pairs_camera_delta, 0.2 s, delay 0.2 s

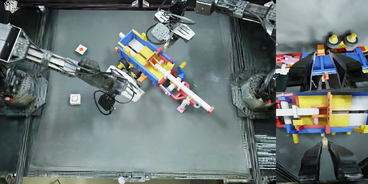R 111 -180 975, -18 53 83, -74 -63 24, 10. L -9 -40 977, 32 -4 95, -73 -64 22, 33. Camera 993, 0 -35 -93

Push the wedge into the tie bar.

R: position x=+4 y=+7 z=+8 rotation rx=-0.5 ry=+1.4 rz=-0.7 grip=-10 | L: position x=+0 y=+0 z=+1 rotation rx=-0.1 ry=-0.1 rz=-0.2 grip=+1
